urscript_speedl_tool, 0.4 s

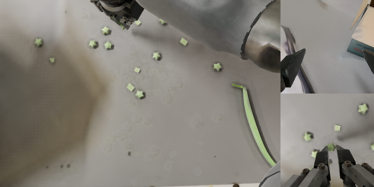R -96 823 318, -1 100 -1, 87 0 -49, 15. L -774 602 163, 41 59 70, 87 -1 -50, 88. Camera 857, -8 97 22, 100 8 0

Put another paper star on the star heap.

speedl(in_tool([0.001, -0.036, 0.011, -0.01, 0.01, -0.02]), a=5) # right
rq_move(218) # right
speedl(in_tool([0.000, 0.000, 0.000, 0.00, 0.00, 0.00]), a=5) # left
rq_move(0) # left
